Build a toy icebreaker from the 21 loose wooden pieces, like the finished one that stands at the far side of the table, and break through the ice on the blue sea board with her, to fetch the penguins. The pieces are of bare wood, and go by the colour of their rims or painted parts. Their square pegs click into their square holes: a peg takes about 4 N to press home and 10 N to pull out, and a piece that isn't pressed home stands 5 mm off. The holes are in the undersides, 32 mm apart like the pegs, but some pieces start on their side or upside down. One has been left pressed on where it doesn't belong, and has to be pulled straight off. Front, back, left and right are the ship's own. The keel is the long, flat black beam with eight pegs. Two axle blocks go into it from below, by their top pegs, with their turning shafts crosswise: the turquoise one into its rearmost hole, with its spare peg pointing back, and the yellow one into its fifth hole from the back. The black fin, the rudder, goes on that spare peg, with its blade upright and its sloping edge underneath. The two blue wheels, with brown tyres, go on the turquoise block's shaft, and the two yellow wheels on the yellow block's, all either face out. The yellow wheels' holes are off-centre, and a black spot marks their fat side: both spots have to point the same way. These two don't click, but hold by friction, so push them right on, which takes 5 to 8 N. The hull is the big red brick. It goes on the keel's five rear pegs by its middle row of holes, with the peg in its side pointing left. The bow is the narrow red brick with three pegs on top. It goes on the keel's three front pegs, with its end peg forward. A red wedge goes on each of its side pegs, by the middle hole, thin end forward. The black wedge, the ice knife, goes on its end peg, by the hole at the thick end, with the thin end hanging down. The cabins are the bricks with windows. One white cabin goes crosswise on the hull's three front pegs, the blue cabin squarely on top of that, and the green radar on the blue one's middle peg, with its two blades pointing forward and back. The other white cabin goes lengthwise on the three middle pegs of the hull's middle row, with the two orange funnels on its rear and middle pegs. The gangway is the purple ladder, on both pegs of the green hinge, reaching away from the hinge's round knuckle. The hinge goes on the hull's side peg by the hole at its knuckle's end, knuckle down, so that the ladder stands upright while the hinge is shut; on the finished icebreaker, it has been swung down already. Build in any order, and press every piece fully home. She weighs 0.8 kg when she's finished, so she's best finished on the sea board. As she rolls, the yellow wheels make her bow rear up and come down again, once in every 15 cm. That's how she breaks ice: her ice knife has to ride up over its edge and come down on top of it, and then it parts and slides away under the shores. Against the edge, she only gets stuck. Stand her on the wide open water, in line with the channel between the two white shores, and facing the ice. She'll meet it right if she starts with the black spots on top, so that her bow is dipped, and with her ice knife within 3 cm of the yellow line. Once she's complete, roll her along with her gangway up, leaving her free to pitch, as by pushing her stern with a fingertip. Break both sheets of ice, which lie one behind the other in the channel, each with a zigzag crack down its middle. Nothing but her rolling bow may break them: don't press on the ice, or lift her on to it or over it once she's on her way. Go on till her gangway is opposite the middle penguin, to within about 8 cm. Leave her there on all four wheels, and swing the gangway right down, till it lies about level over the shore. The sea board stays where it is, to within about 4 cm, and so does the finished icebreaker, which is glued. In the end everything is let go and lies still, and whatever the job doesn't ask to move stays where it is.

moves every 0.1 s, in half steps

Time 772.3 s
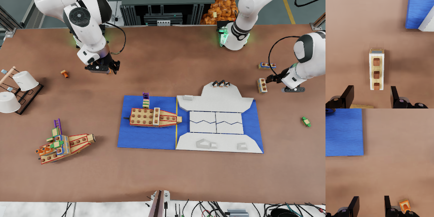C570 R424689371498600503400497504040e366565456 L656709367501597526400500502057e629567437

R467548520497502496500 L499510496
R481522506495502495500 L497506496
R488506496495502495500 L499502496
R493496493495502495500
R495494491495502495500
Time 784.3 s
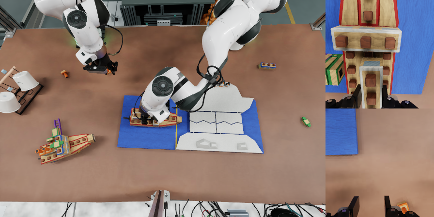C570 R420693372500600500400500505040e364565457 L468696310469595500497499400031e574626395

L526512520502506502490
L515502524501506504490
L505494525501506504490
L503490525501506504490
L503490523501506504490
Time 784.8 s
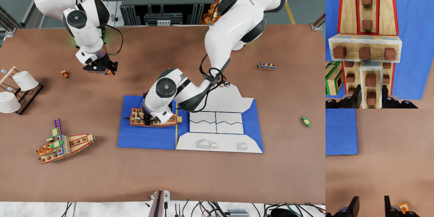C570 R420693372500600500400500505040e364565457 L471699310469595500497499400031e577622395

L503490521501506504490
L505496523504506503490
L509510525506504499490
L505524527506504497490
L501530524504502497490
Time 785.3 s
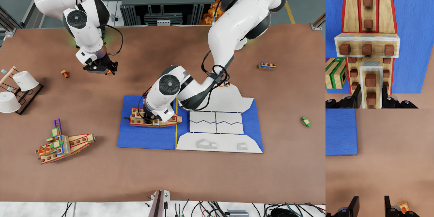C570 R420693372500600500400500505040e364565457 L472695311467595500495499400031e579618395

L498526516
L497516508
L498504498
L497496494
L497496494
L497496494
L499496494
L499496494
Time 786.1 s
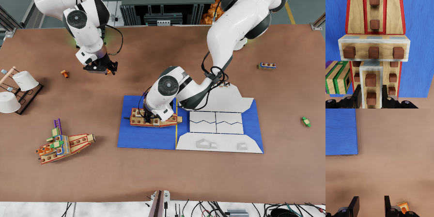C570 R420693372500600500400500505040e364565457 L472698313468595502495500400031e579618395

L499498494
L499500496
hold
hold
L500504500
hold
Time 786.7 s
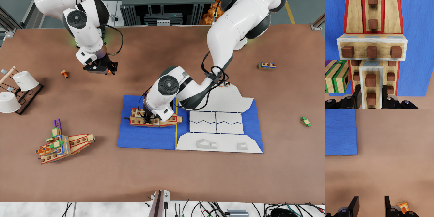C570 R420693372500600500400500505040e364565457 L472697313468595501495499400031e579618395

hold
hold
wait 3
L500506500
L500510500
L498512500
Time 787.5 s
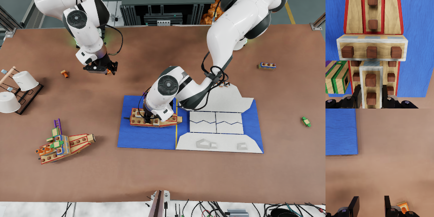C570 R420693372500600500400500505040e364565457 L472698313468595501495499400031e579618395

L498514500
L498514500
L496514497
L496516497
L496520497
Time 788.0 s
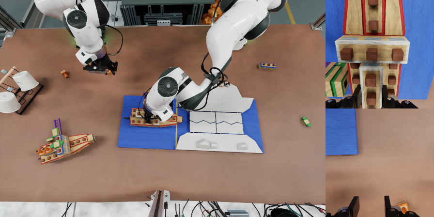C570 R420693372500600500400500505040e364565457 L472700313469595501495500400031e579619395

L496524497
L496526499
L496524499
L496518499
L498516500
L498516500
L498516500
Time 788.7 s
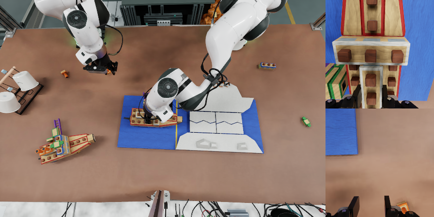C570 R420693372500600500400500505040e364565457 L472701312469595501496500400031e578620395

L498516500
L498516500
L500516500
L504516501
L504516501
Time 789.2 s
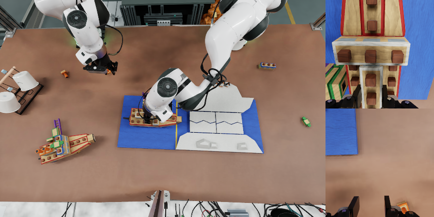C570 R420693372500600500400500505040e364565457 L471701312468595501496499400031e578620395

L504516501
L504516501
L504516501
L502522500
L502528500
L500536500
L500544500
L498550500
L500556500
L504552501
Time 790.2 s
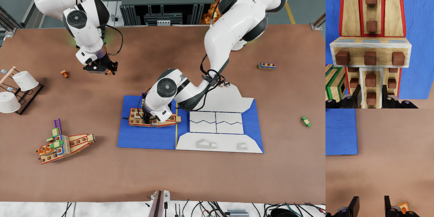C570 R420693372500600500400500505040e364565457 L469702312467594500496499400031e578621395

L506548499
L510540501
L510534501
L512518502
L512500500
L512502500503502496514
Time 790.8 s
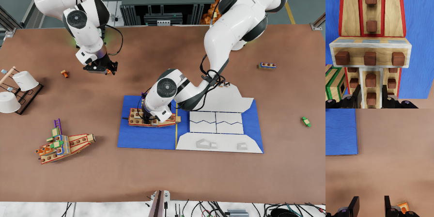C570 R420693372500600500400500505040e364565457 L469702312467594500496499400031e577621395

L512502500503502496509
L512502500502502498509
L510498499
L504488501
L502482500
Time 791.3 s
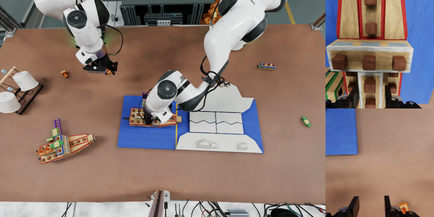C570 R420693372500600500400500505040e364565457 L470704312468595501496500400040e577622394

L502484502
L503486504
L503490504
L503492504
L503494504
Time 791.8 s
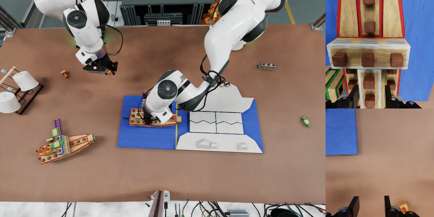C570 R420693372500600500400500505040e364565457 L470703312467595501495500400040e577622395

L503496504
L503498504
L503500504
L503502504
L501502504
L501502504
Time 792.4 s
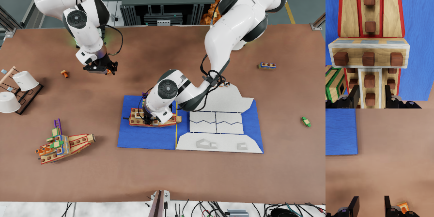C570 R420693372500600500400500505040e364565457 L471702312467595502495500400040e578621395

L501502504
hold
hold
hold
hold
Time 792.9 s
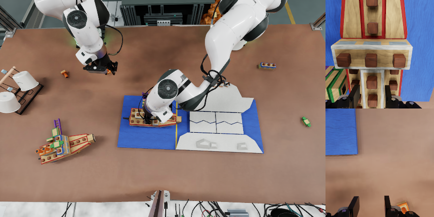C570 R420693372500600500400500505040e364565457 L471703313468595502495500400040e578620395

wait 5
L503484496
L508470497
L519446496
L528428502
L554434517500500498517
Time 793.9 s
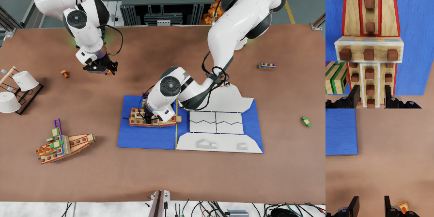C570 R420693372500600500400500505040e364565457 L472696311466594501496499400041e581615395

L578450533503502496517
L618474556503502494516
L646490572
L670502587
L685504597
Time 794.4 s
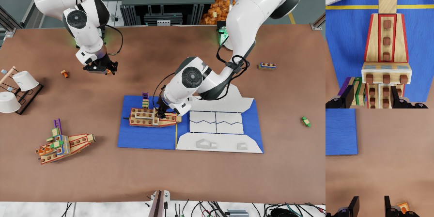C570 R420693372500600500400500505040e364565457 L492691319467594503494501400057e594596401

L692502602499502494500
L692498600497502494500
L687494597497500494500
L681492593497500496500
L678490590495500495500
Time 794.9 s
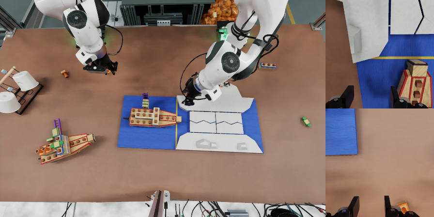C570 R420693372500600500400500505040e364565457 L522693334469595505493503400057e608577416

L674488586494500497500
L671486583492500497500
L669484581492500497500
L668484573492500497500
L668484569492500497500
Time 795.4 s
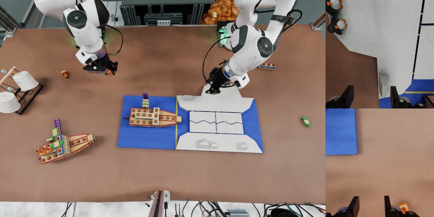C570 R420693372500600500400500505040e364565457 L559695351470595504493502400057e614567441

L670486559494502497500
L669488551
L665492536
L660496525498502500500
L639498514
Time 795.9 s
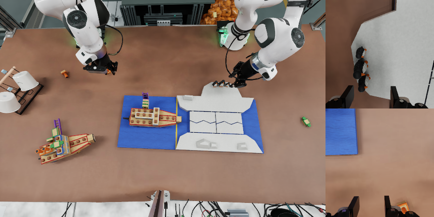C570 R420693372500600500400500505040e364565457 L592698360472596503493501400057e616564455

L622500506
L622500508
L627502513500506498500
L644502523500508498500
L659504533500506498500
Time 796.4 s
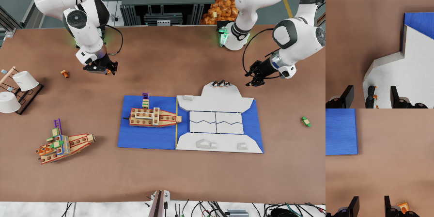C570 R420693372500600500400500505040e364565457 L618702365472596502493500400057e619564456

L665506546500506498500
L668506555
L663506566
L658506573
L650506586500506498500
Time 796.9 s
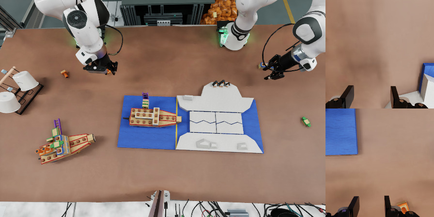C570 R420693372500600500400500505040e364565457 L648706379472596502492500400057e624564457

L647508596500506498500
L633508604501506496500
L622508611
L599506602
L583502590
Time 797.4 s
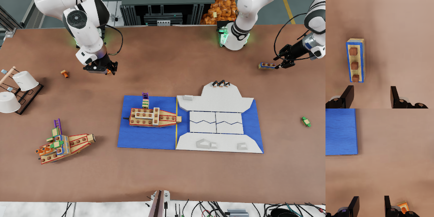C570 R420693372500600500400500505040e364565457 L670710400473596503491500400057e627564459

L560498564e497500510
L547494545501504496500e495500507
L533490523501504496500
L525488507501506494500
L521486497501506494500
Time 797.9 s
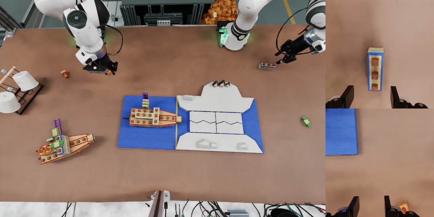C570 R420693372500600500400500505040e364565457 L674712408472596502491500400057e627564460

L519484494501506494500
L521484495501504494500
L521484495501504494500
L519484492
L517486492
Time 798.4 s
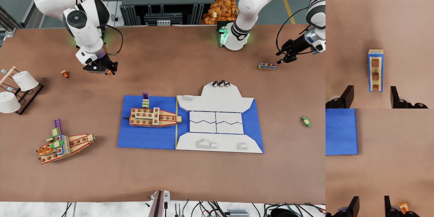C570 R420693372500600500400500505040e364565457 L676711408474596503488500401057e626564461

L513490494
L506496497
hold
hold
L497502504
